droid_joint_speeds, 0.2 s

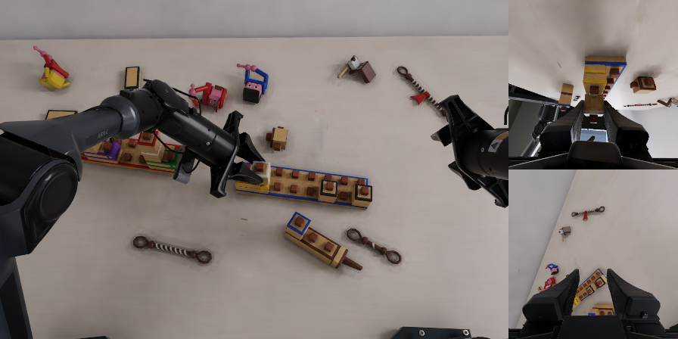R joints -5 65 -46 -2 41 62, 291 -296 198, 56 1 -83, -70 -52 -49, 47. L joints -24 124 -77 -60 57 -65, 326 -2 76, -14 -70 -70, 98 -18 -2, 31. Camera -4 8 698, 47 -1 -88, -2 -100 0

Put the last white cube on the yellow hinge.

[0.00, 0.00, 0.00, 0.00, 0.00, 0.00, 0.52, -0.01, 0.24, -0.14, 0.25, -0.02, -0.08, 1.00]
